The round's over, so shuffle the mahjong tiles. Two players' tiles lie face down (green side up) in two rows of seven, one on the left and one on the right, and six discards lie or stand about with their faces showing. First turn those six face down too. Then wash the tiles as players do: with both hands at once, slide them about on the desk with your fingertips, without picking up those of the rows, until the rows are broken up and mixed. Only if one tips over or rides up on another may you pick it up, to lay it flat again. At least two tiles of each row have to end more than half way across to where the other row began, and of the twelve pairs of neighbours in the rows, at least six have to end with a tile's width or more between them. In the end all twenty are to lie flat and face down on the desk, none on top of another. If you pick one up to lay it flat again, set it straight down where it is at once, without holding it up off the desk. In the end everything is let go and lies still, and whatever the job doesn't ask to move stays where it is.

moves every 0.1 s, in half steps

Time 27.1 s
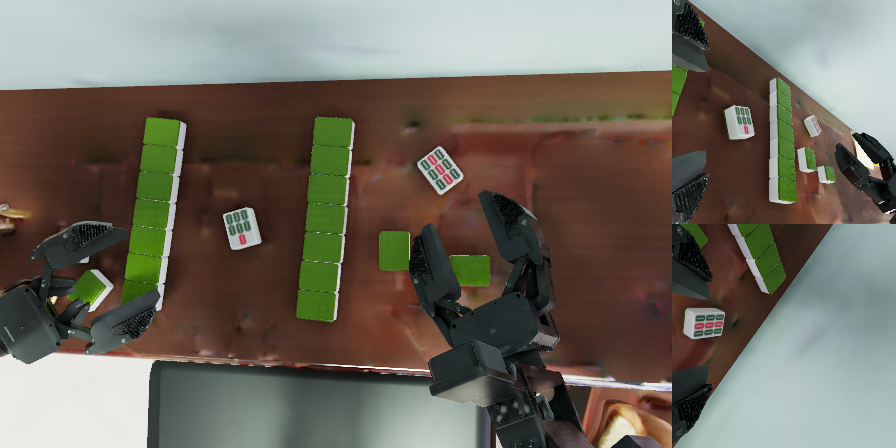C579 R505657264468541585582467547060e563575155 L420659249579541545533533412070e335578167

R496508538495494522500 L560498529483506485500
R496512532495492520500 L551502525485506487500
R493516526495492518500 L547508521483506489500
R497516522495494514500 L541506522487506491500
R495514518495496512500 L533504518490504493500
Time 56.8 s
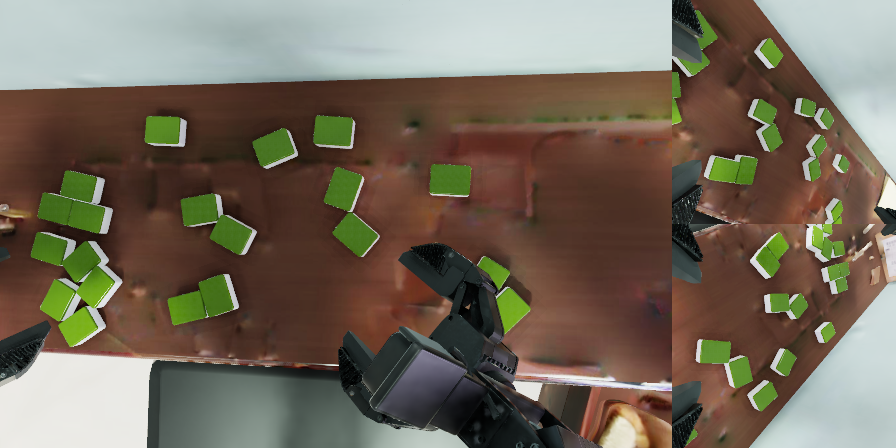C579 R483644242440568543558500581083e552577139 L395644243561567542556501417083e331560144

hold
hold
hold
hold
hold
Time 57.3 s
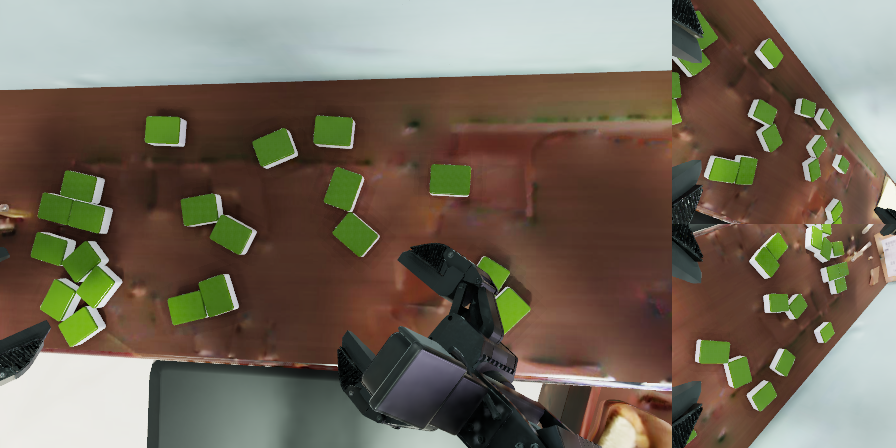C579 R483644242440568543558500581083e552577139 L395644243561567542556500417083e331560144

hold
hold
hold
hold
hold
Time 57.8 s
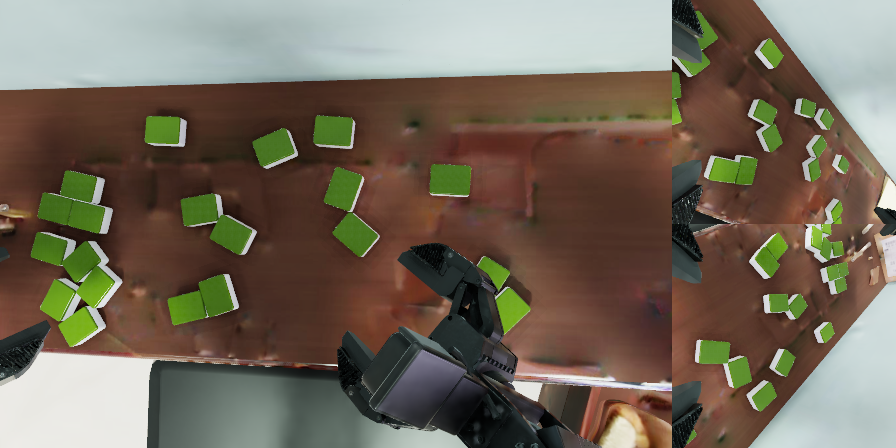C579 R483644242440568543558500581083e552577139 L395644243561567542556500417083e331560144

done
